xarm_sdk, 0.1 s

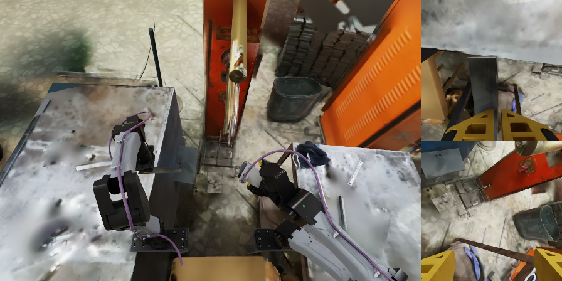R 206 -124 179, 70 22 -68, 69 -45 57, 60. L 250 280 110, -8 -4 -100, 100 2 -8, 2. Camera -81 46 921, 49 -1 -87, 0 -100 1
right.set_servo_cartesian([205.9, -123.9, 178.6, 140.0, -28.2, 78.4])
right.set_gripper_position(550)
left.set_servo_cartesian([250.1, 280.4, 109.8, -175.5, 2.2, 91.5])
left.set_gripper_position(15)

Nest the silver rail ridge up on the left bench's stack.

right.set_servo_cartesian([211.1, -44.9, 194.6, 112.2, -25.9, 106.8])
right.set_gripper_position(436)
left.set_servo_cartesian([282.4, 223.1, 104.8, -169.9, 0.1, 106.3])
left.set_gripper_position(0)
